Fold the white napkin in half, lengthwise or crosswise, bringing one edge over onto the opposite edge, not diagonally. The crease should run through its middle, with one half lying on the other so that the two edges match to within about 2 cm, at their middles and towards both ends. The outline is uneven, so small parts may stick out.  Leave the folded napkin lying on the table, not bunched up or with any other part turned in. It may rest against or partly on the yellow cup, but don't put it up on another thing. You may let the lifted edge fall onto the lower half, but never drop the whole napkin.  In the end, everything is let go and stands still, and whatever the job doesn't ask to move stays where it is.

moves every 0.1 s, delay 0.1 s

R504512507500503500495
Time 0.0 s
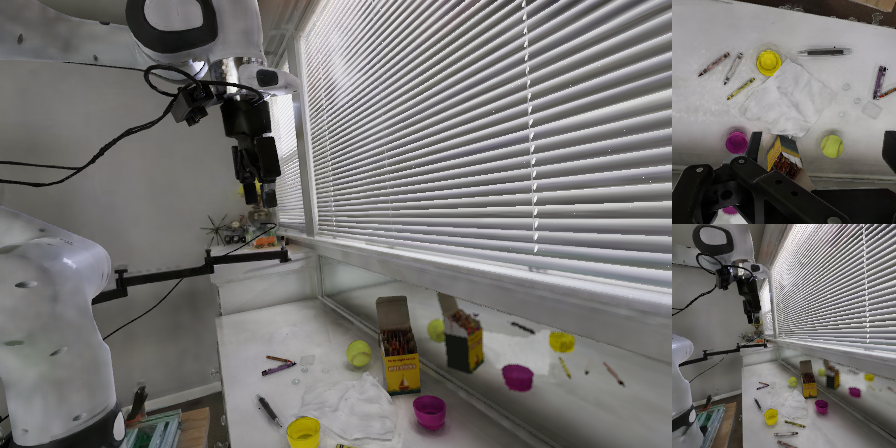C503 R470501389503599513448490585088e356451341

R507524514499506501495
R511536521499508501489
R513544526498510501493
R513547527498510501495
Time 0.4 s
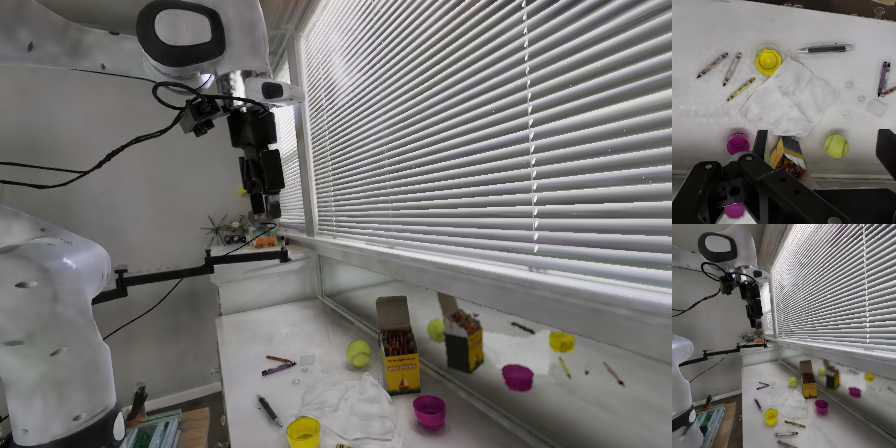C503 R472506392503599512452491587078e358450342

R510537521499509501500
R510535521499509501492
R511535521500510501492
R513539524500511500494
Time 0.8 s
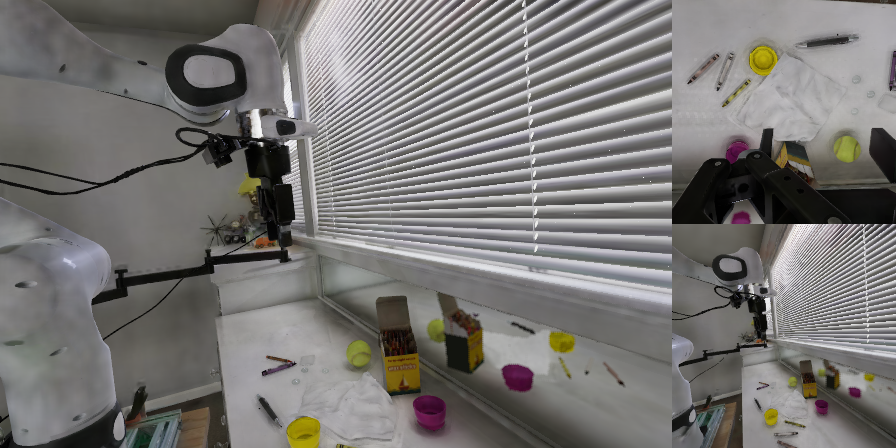C503 R475518398503600510459492591070e363446345

R510533519500509500500
R511535519499509501492
R512536520499510501492
R513540523499511501494
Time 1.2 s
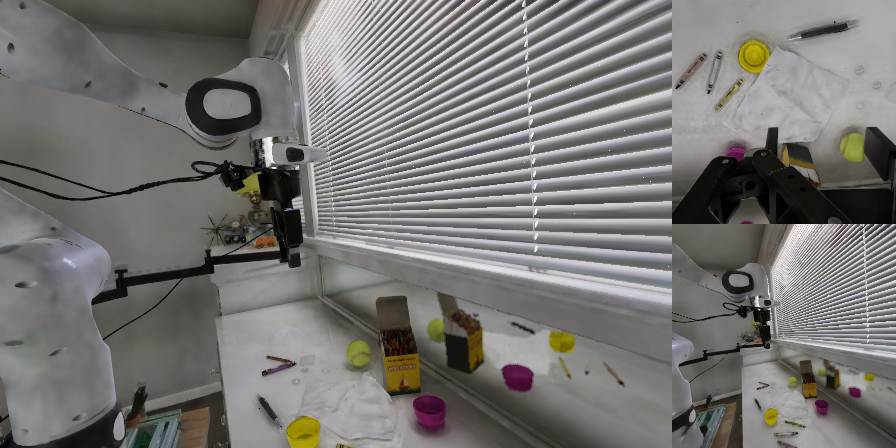C503 R478528404503600508466493594063e368443349

R511534519499509501500
R511535519499509501492
R512536520500510501492
R513540523500511500492
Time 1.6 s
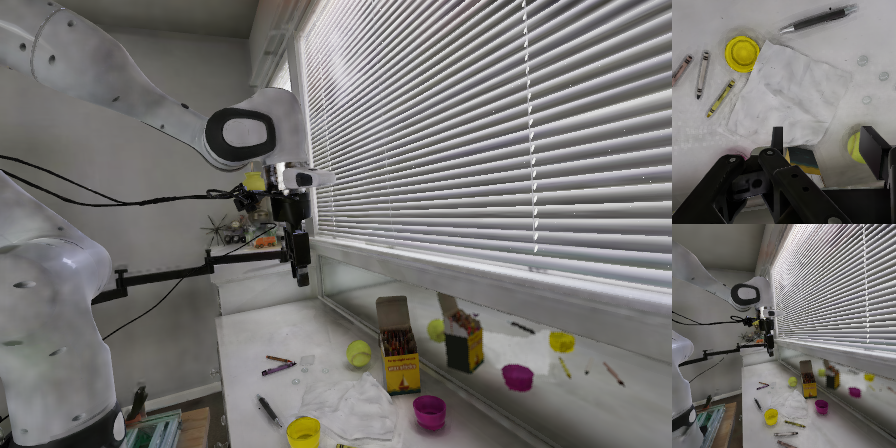C503 R481538410502600506473495596055e376439354

R510534519500509501500
R510535520499510501493
R512536521499510501493
R514539524499511501492
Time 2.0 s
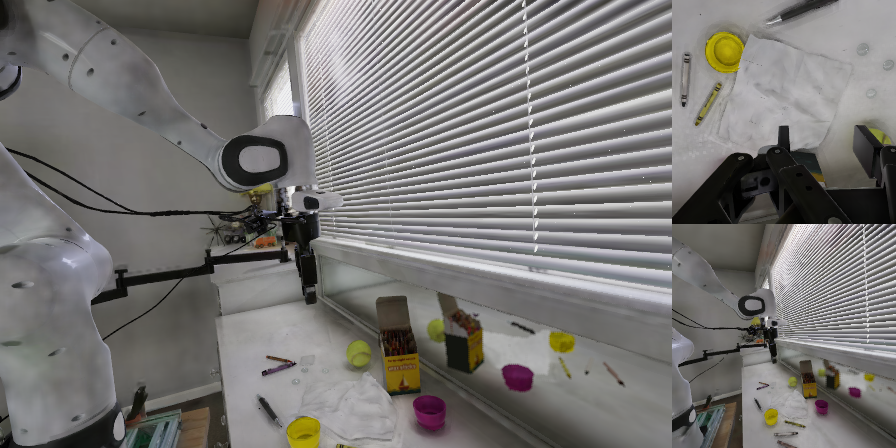C503 R483548415502600505482495598048e385436359

R512532520499509501500
R514533521499509501492
R516534523499510501492
R518537525498510501492
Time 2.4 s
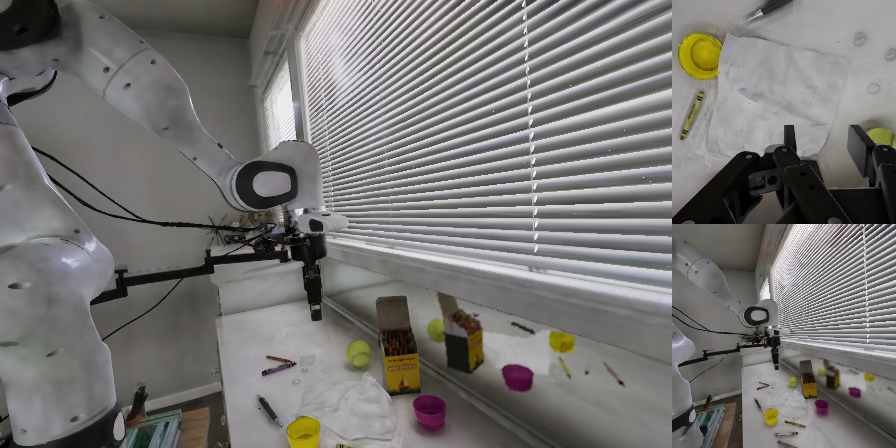C503 R485559421502600504490496599040e396435364

R516531521498508501500
R517533522498508501492
R517533522499509501492
R517532522499509501495
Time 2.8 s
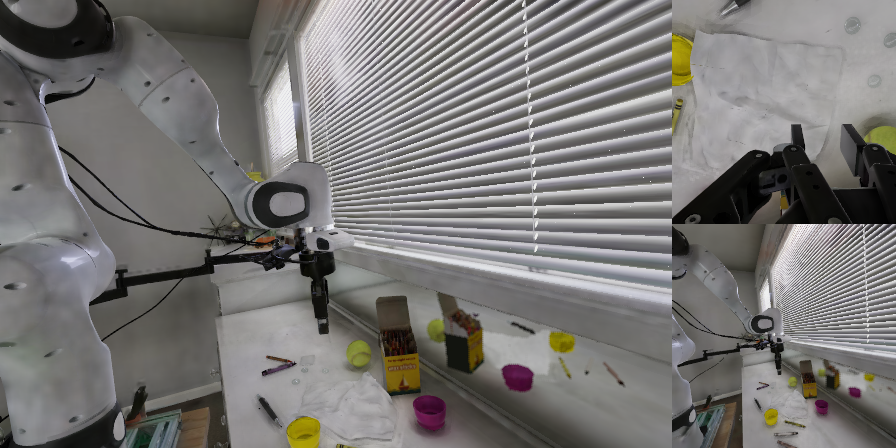C503 R488569427501600502498498600031e408435369

R515530521499508501500
R513523516499506500500
R512519514499505500496
R511515512500505500500
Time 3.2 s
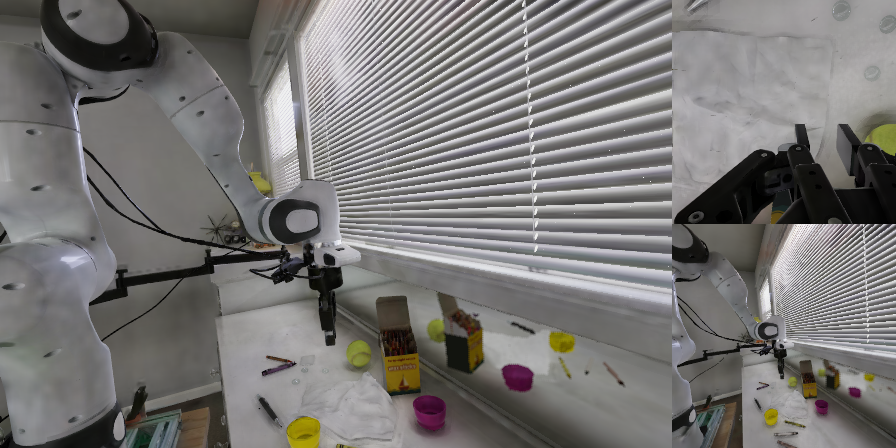C503 R491577431500600501505499600027e420437373

R509512511500504500500
R508510510500504499500
R508509509499503499500
R507508508499503499500
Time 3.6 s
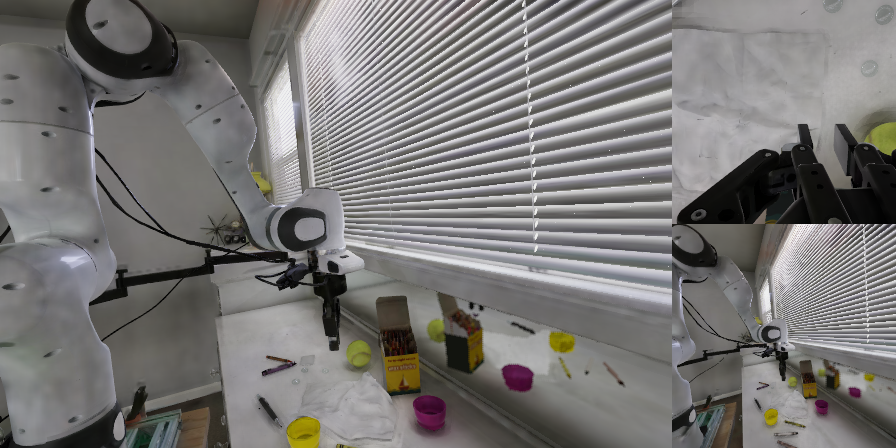C503 R493581433500600501508499600024e425439375

R506507509
R506507509500503500500
R505505508
R504503507
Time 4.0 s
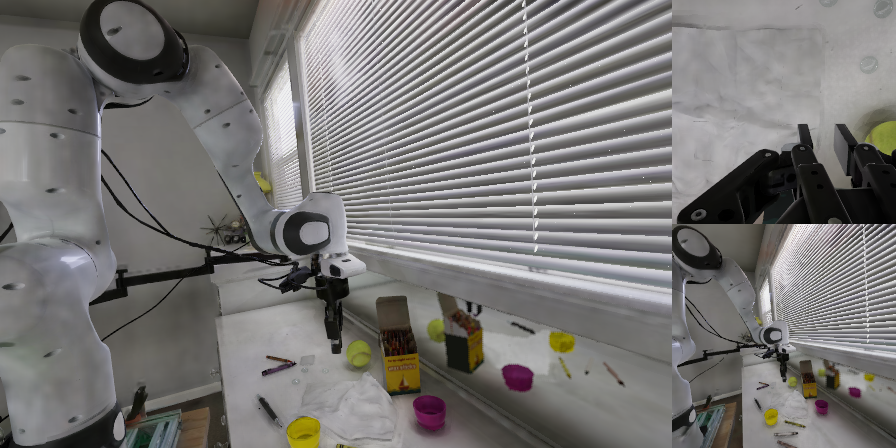C503 R494583435499600500510500599024e428440376

R504501505
R503500504
R503499503
R503499503
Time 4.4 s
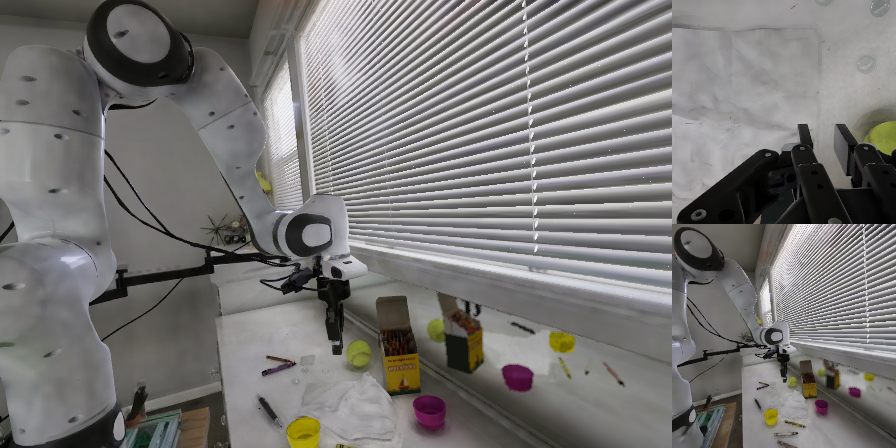C503 R494584435498600500511500599024e430441376

R503499503
R503499503
R503499503
R502499503
R502499503
R501499502
R500499502
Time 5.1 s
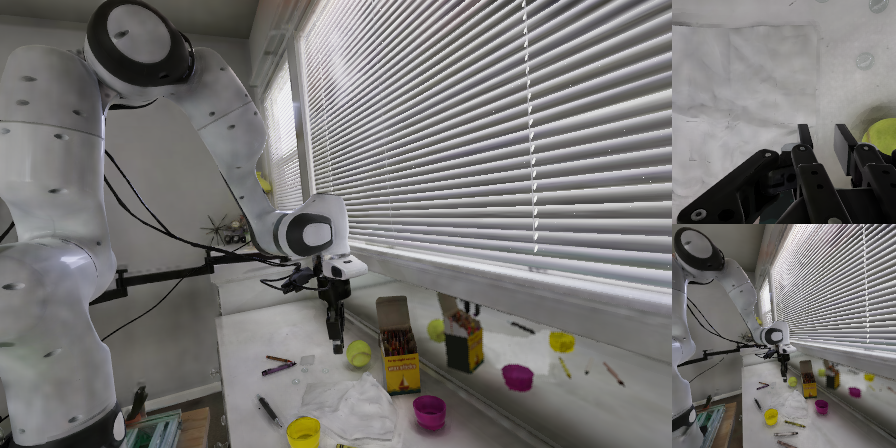C503 R495584436499600500512500599024e430441376

R500500502
hold
hold
hold
R500500502
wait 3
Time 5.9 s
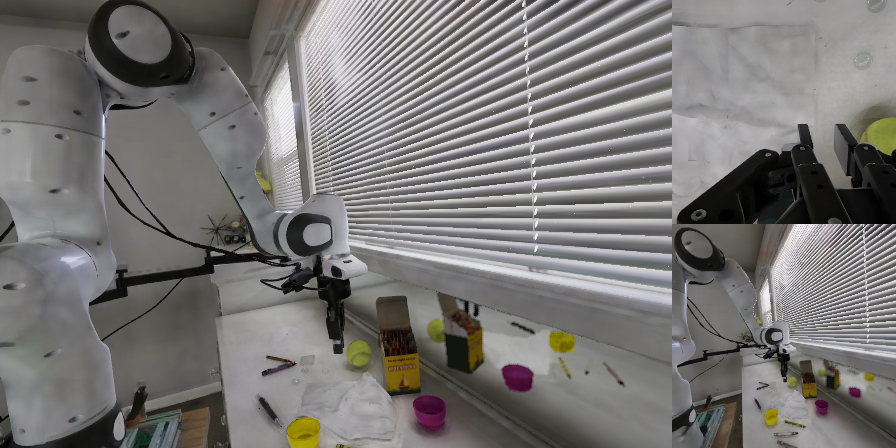C503 R495584436500600500512500599024e430441376

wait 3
R502514500500500499508
R503527500500500499508
R502528499500500500505
R501532498
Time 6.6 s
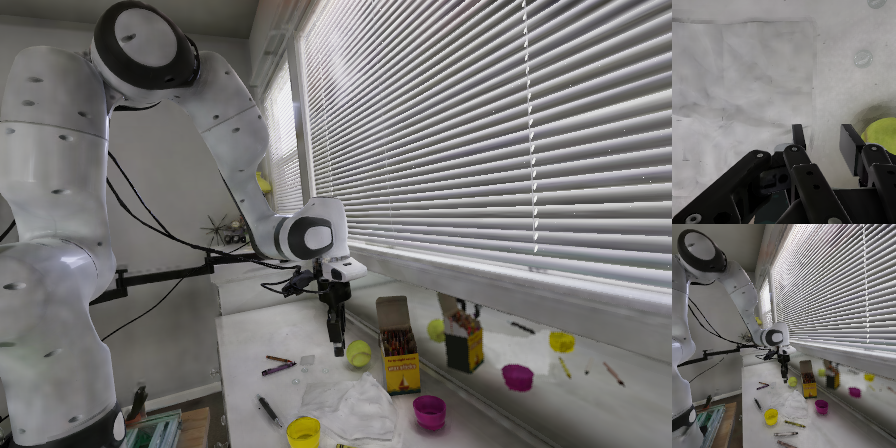C503 R495587437501600500512500599032e432442377

R503529498
R504526499
R504521500
R504518500
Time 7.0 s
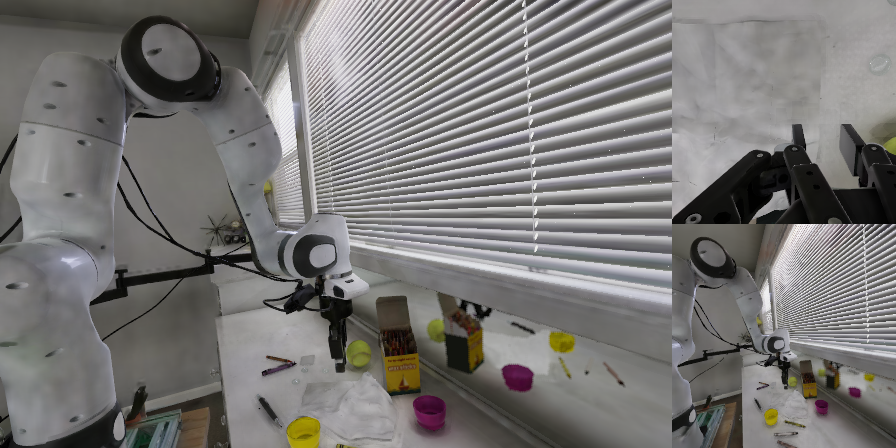C503 R495596436500600500511500599032e439445379

R504514500
R503512499
R503511499
R503509498
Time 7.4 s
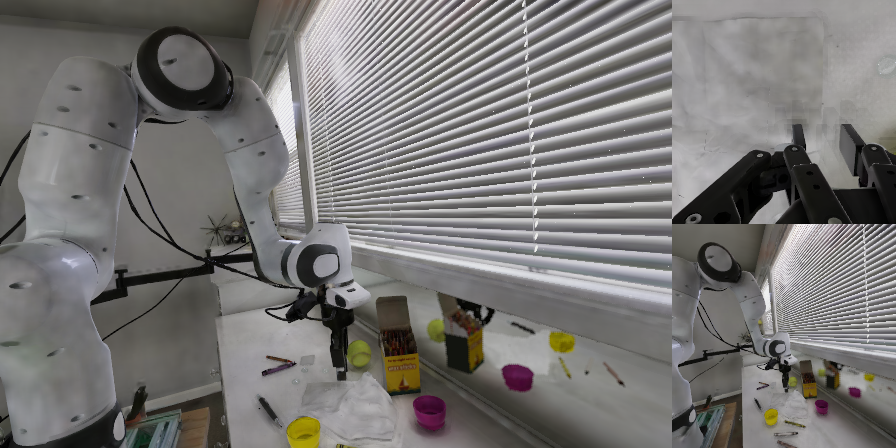C503 R495600437500600500512500599032e443448381

R503509498
R503508498
R502506498500500500467
R502504498500500500467
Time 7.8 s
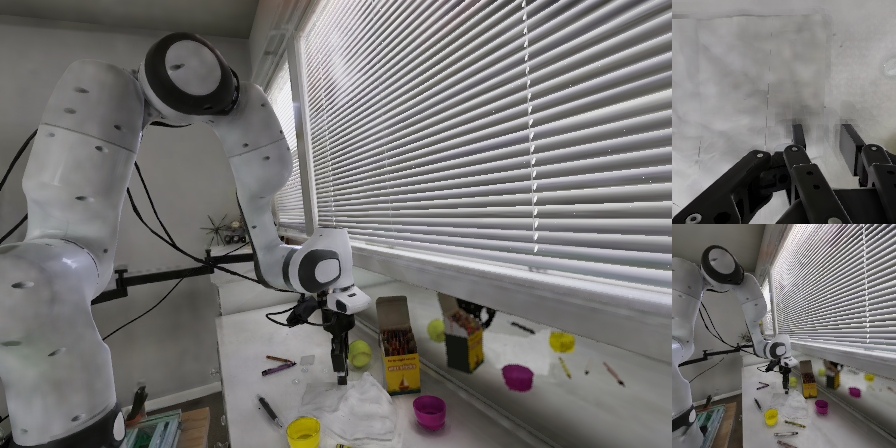C503 R496603437500600501512500599030e444449382

R502502498500500500471
R501503498499500500482
R501502498499500500491
R501502498499500500491
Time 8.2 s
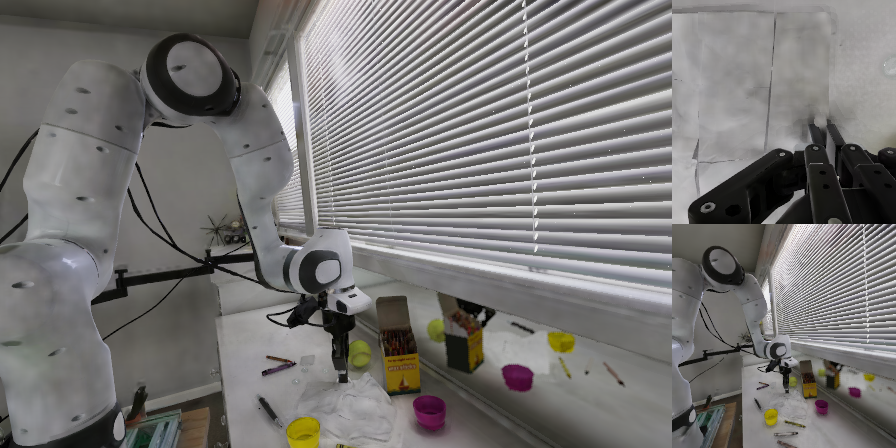C503 R496603437500600501512499599009e445450382

R501502497500500500491
R501502497
R501502497
R501502497
R501502497
R501502497
R501501497
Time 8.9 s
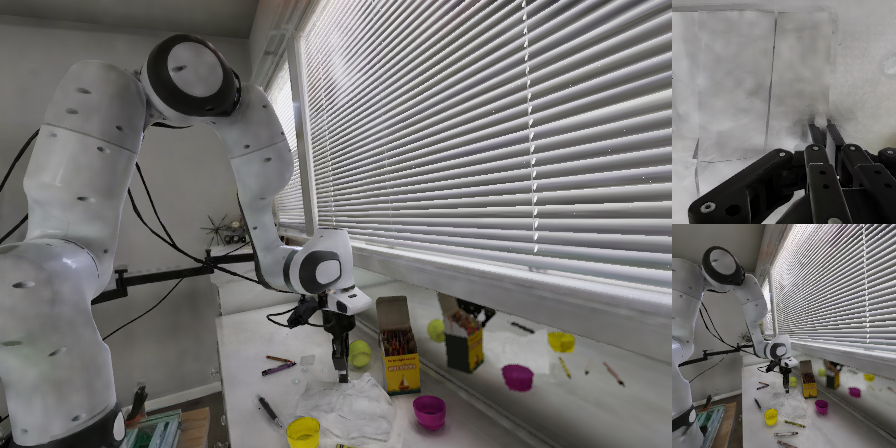C503 R496603437500600501512499599009e445450382

R500501497
R499501498
R499501498
R499501498
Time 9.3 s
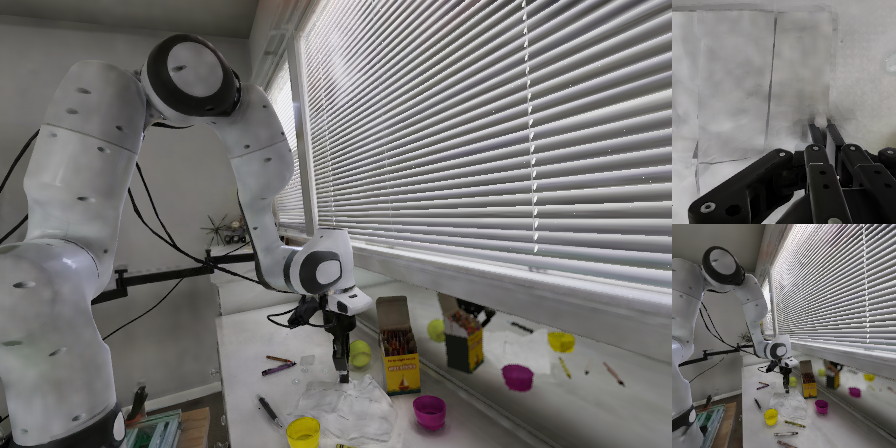C503 R496603437500600501512499599009e445450382

R499501498
R499501498
R499501498
R499501499
R499501499
R498501499
R498501499
R498492499
R498483498
R498469495503500500491
R497455492507500499491
R495444484512499498491
R492438475516499497491
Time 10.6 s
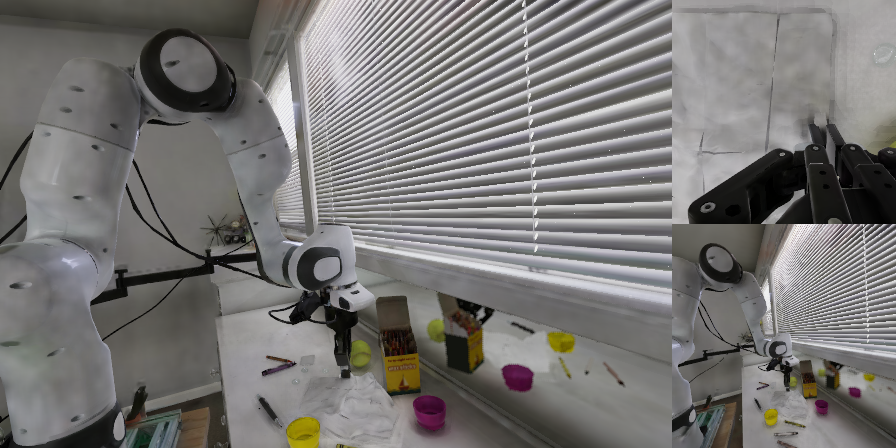C503 R498599437499600506513495599009e442447380

R490441465517499496491
R488447458517499495491
R487457452518498493491
R485464449519498493491
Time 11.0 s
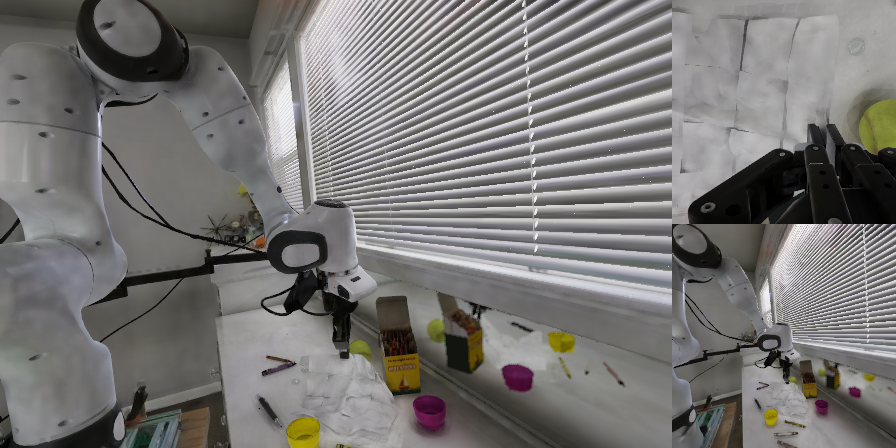C503 R498585431501597526514475596009e429440373

R485473460514498495491
R486479460515498496491
R487483460516498496491
R487486463516498496491
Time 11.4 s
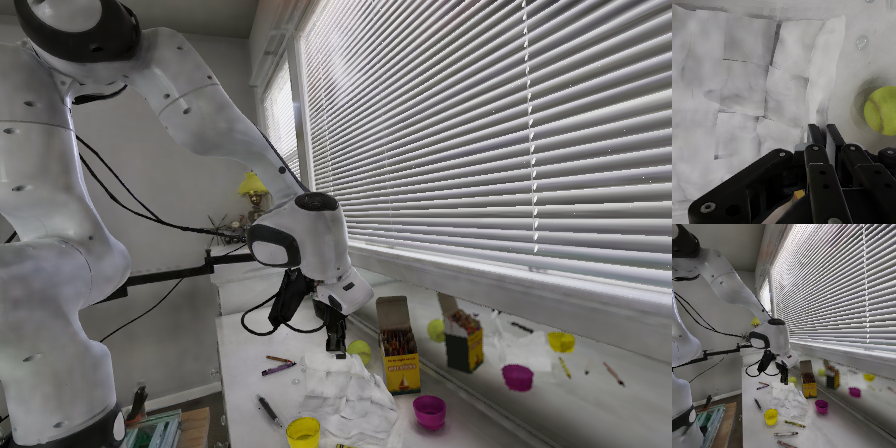C503 R496579418504591541513459590009e417436370

R488493460518498496491
R489499460520498496491
R490501467519498496491
R492508468518499496491
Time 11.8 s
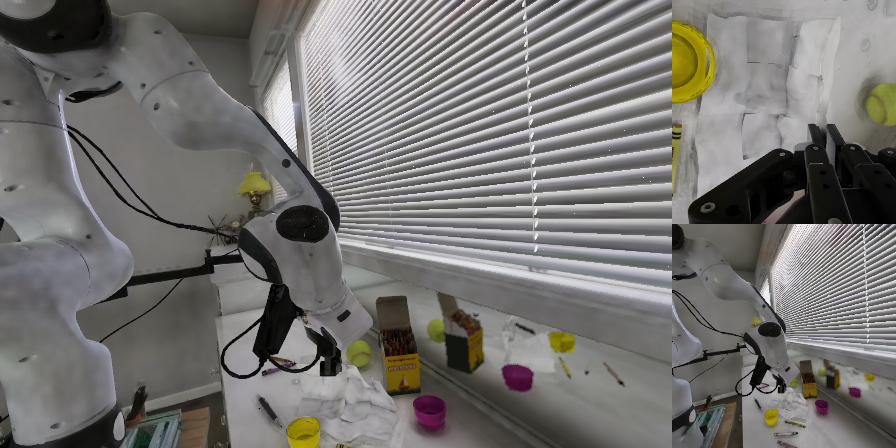C503 R494579405506583556511444582009e416436366

R494514473517499497491
R495515480514499497491
R497518485511499498491
R500516490509499498491
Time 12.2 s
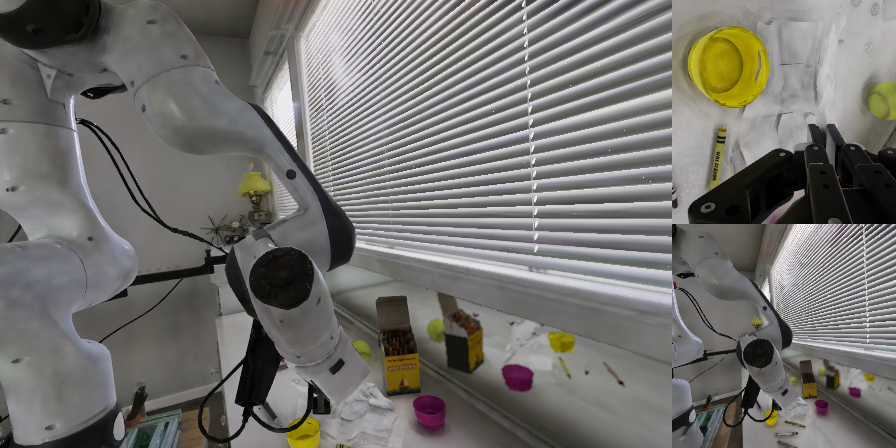C503 R491584395508574567510433573009e422437361

R504513494508499498491
R506508498507499498491
R508506500505500498491
R508505502504500498491
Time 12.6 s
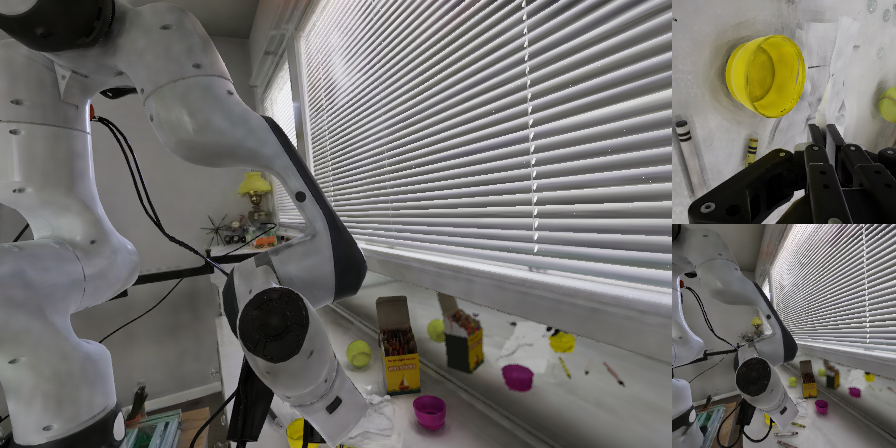C503 R489590391507571570509429570009e430439358

R508504503504500498491
R507503503504500498491
R507503503503500498491
R507503503503501498491
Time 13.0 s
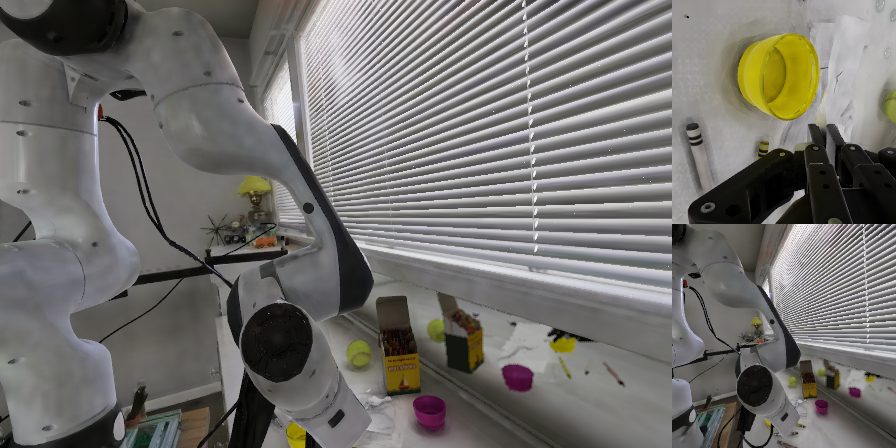C503 R489593391507570571509429570009e434441357

R508502504503501498491
R508500504503501498491
R507498503502500498491
R507496503502500497491
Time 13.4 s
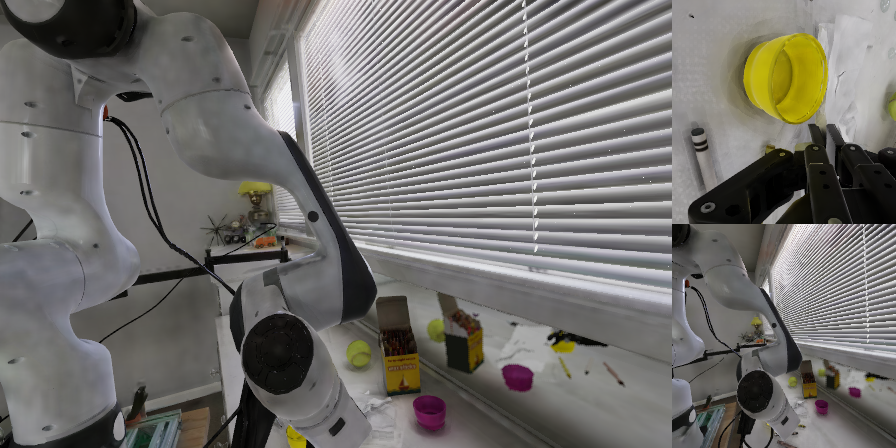C503 R489595391507570572509428569009e437442357

R507495503502500497491
R507494502502501498491
R507494502502501498491
R507494502502501498491
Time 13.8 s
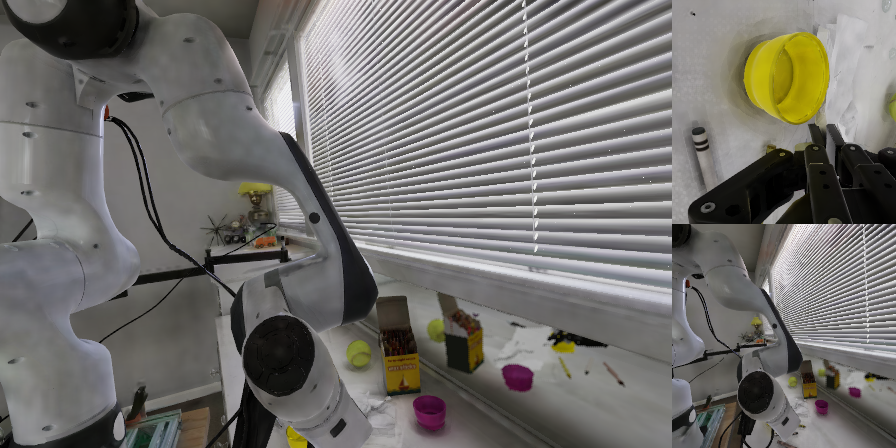C503 R489595391507570572509428569009e437442356

R507494503502501498491
R507494503502501498491
R507494503502501498491
R506494503502501498491
R506494503502501498491
R505495503
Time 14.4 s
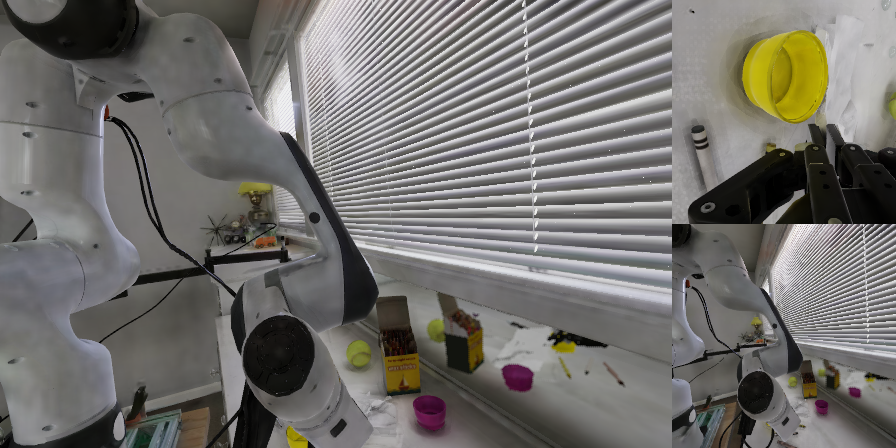C503 R490595391507569572509428569009e437442356

R505495503
R504495503
R504495503
R504495503
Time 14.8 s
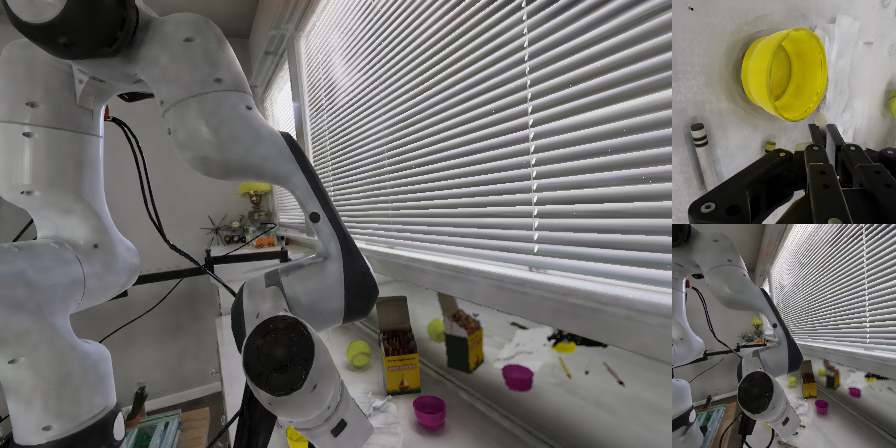C503 R490595391507569572509428569009e437442356

R504495503
R504495503
R503495503
R502496503
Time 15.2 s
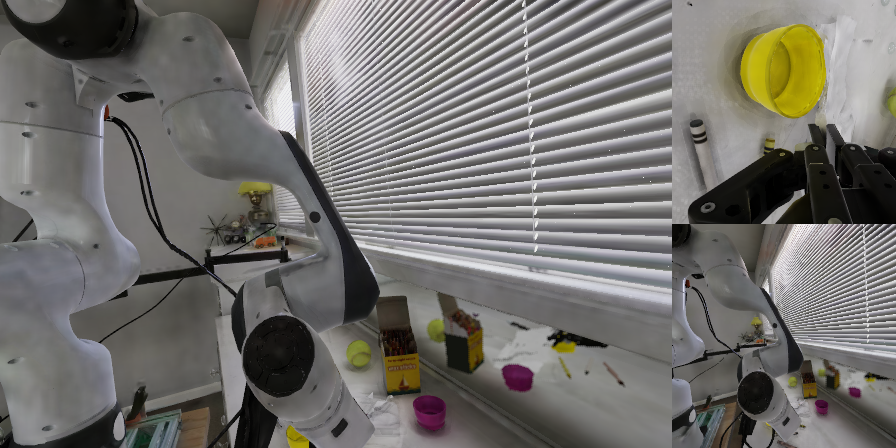C503 R491594391508569572509428568009e437442356

R501497503
R500498502
R499498502
R499499502
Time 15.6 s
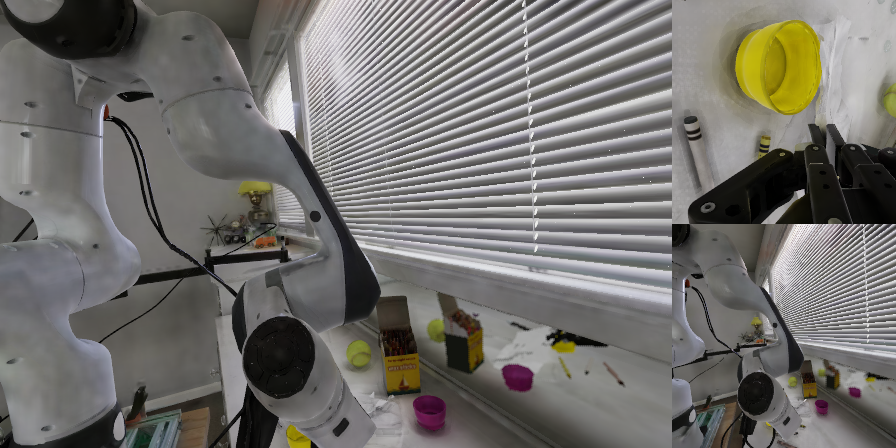C503 R491594391509568573508427568009e437442356

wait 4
R499499500500500500515
R499499500500500500515
R499499500500500500514
R499499500500500500505
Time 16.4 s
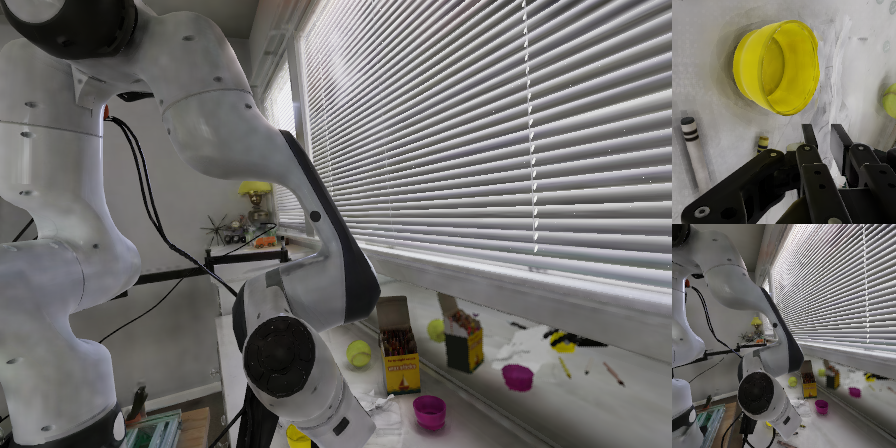C503 R491594392509568573508427568021e437442356

hold
hold
hold
hold
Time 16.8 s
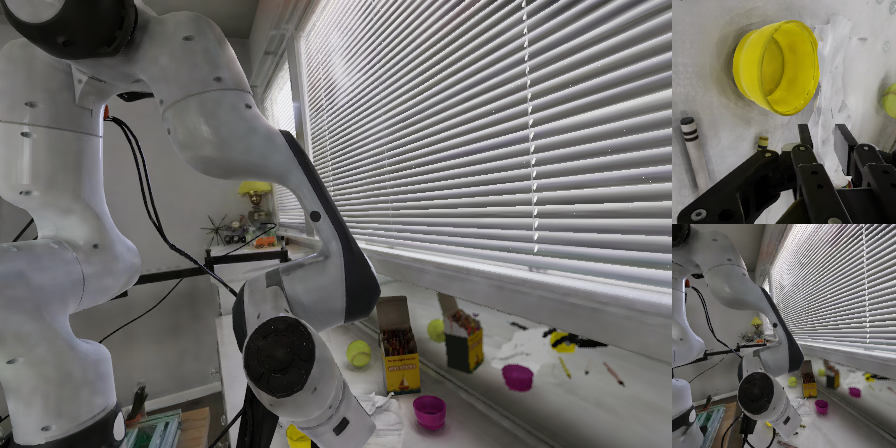C503 R491594392509568573508427568024e437442356

hold
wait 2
R498493494
R498486489
R497472482494500501500
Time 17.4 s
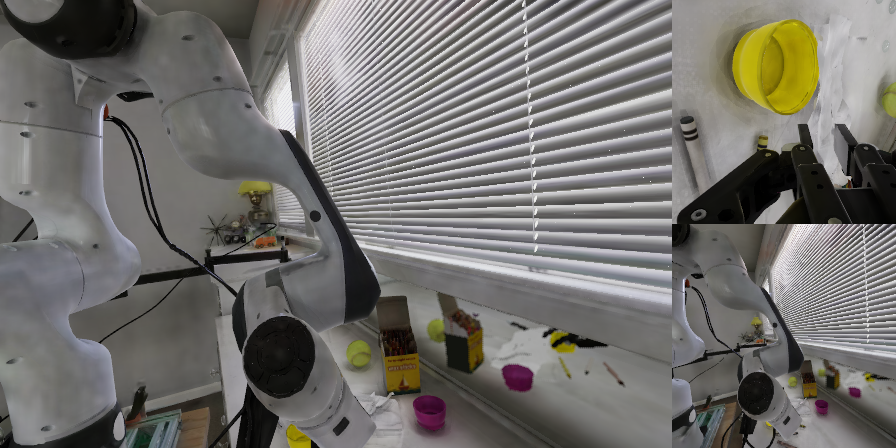C503 R492593391509568573508427567024e436442356

R494461477488500502500
R493448480481500503524
R493439484477501503524
R493433494473501503540
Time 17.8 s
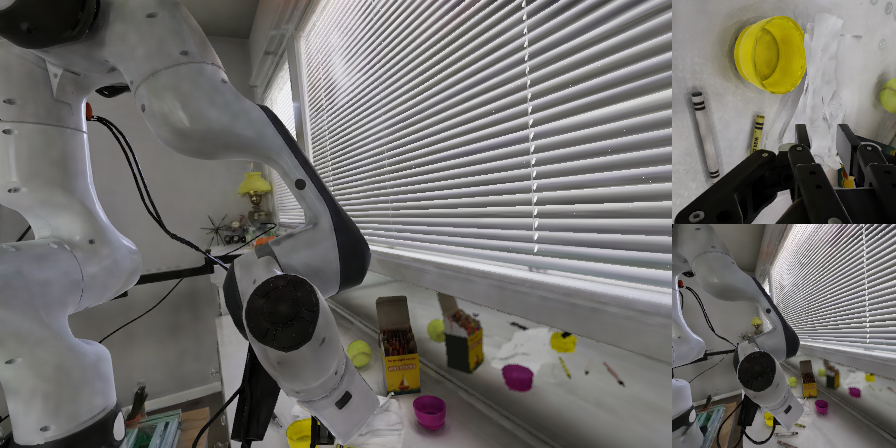C503 R492584386506574567508433573032e424438358

R493431502470501502532
R494437509469502502540
R495443512469503501531
R495463509478503500522
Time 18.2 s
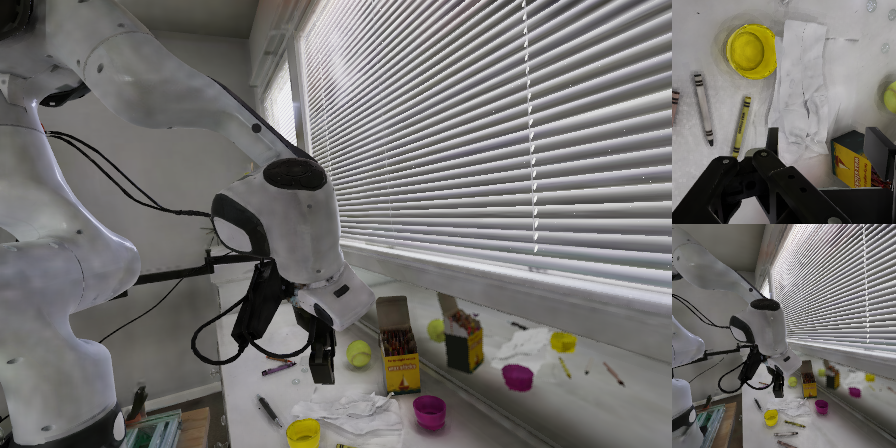C503 R492565387503589545509455589071e398435366

R495479504487503500512
R497493499494502500500
R497501496497502501500
R498503497
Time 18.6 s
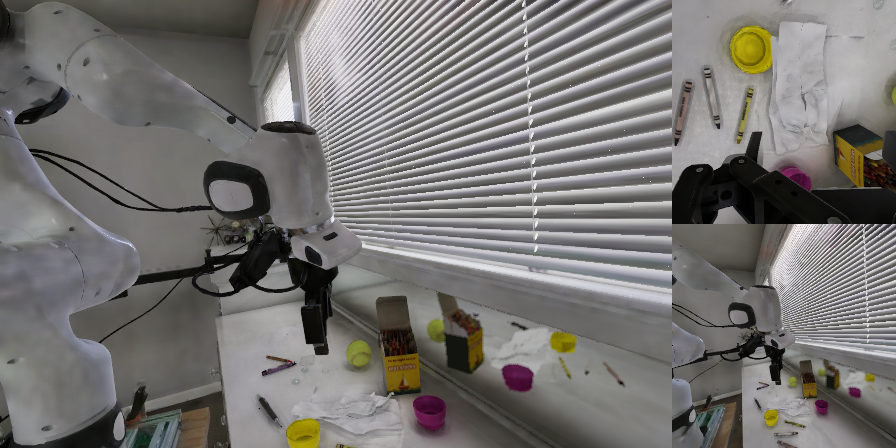C503 R491557389505594533510467594088e384437371

R500502498
R501500498
R502500498
R502500498
R502500498
R502500498
R502500498
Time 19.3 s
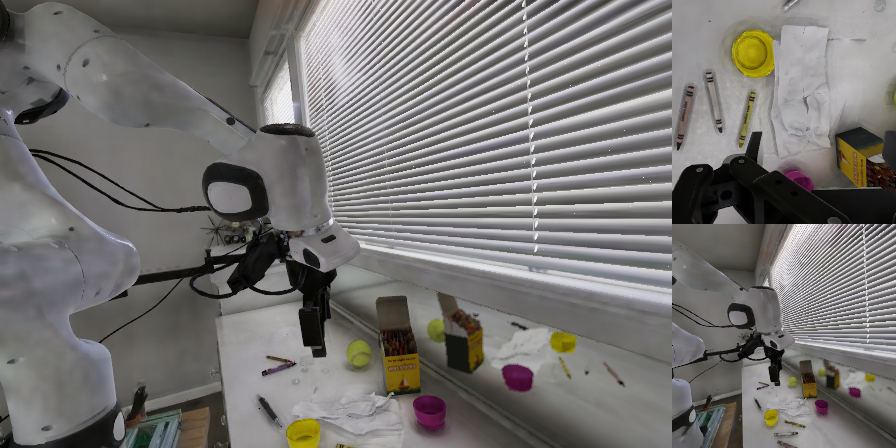C503 R490558389504595532510467594088e384437371

R502499499
R503499500
R503499501
R503499502
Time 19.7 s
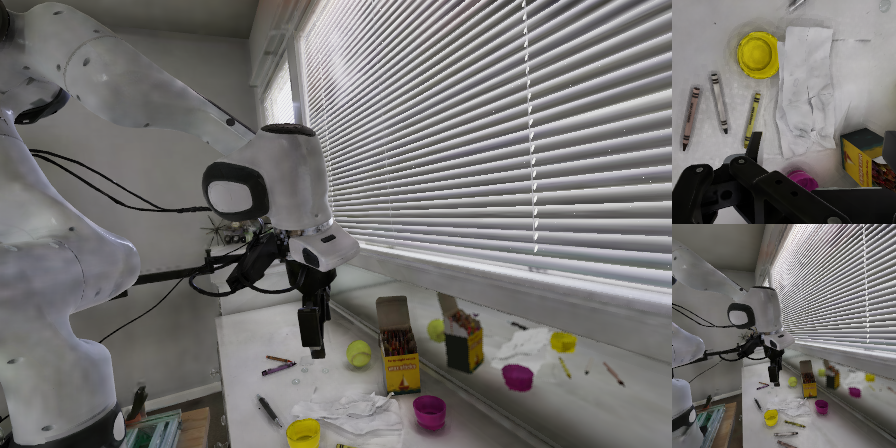C503 R490558388504595531511469594088e384437371

R503498502
R503499502
R503498502
R503499502
R503498502
R503498502
R503498502
R503498502
R503498502
R503498502
R503499502
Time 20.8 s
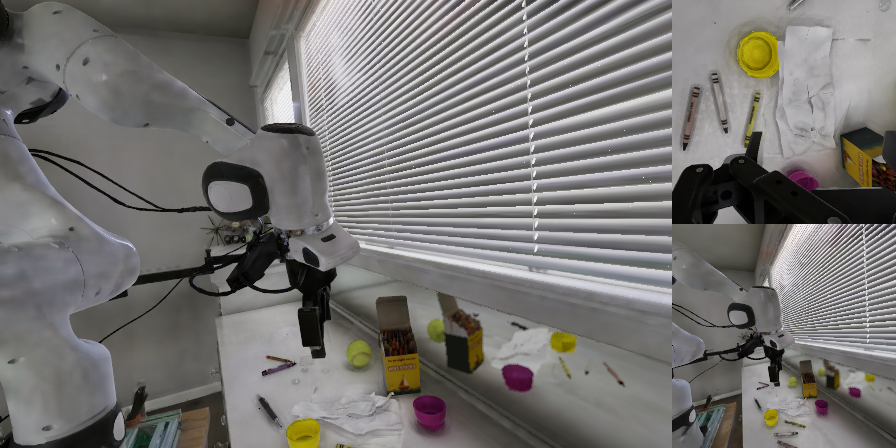C503 R490558388504595531511469594088e384437371

done
